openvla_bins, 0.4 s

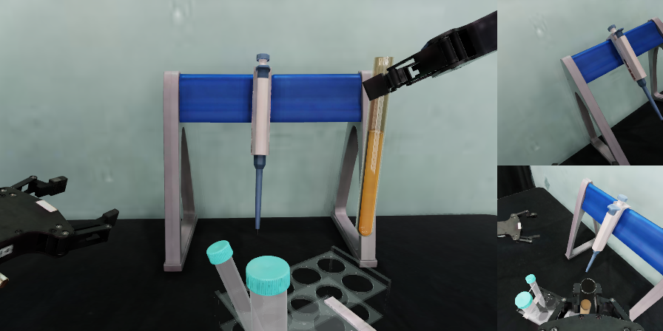R 124 -75 291, -73 30 62, 57 -24 79, 18. L -186 42 351, 33 -20 92, 86 46 -21, 69. Camera 275, 0 -96 -29

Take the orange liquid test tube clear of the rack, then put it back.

107 146 133 128 128 128 0 128 128 128 128 128 128 255
